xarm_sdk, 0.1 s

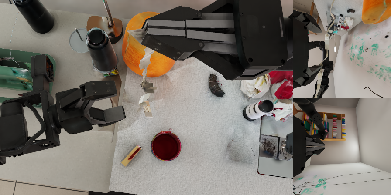R 336 44 670, -17 96 21, 99 17 0, 3. L 318 89 392, 37 -93 1, 20 9 98, 106. Camera 211 39 970, 20 3 -98, 13 -99 0
right.set_servo_cartesian([336.2, 43.7, 669.8, 0.1, -78.1, -80.2])
right.set_gripper_position(23)
left.set_servo_cartesian([318.0, 88.7, 392.1, 89.6, 12.4, 21.8])
left.set_gripper_position(848)

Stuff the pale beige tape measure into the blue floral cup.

right.set_servo_cartesian([336.4, 43.7, 666.9, 0.0, -78.1, -80.1])
right.set_gripper_position(0)
left.set_servo_cartesian([322.8, 79.8, 391.8, 89.9, 15.6, 21.9])
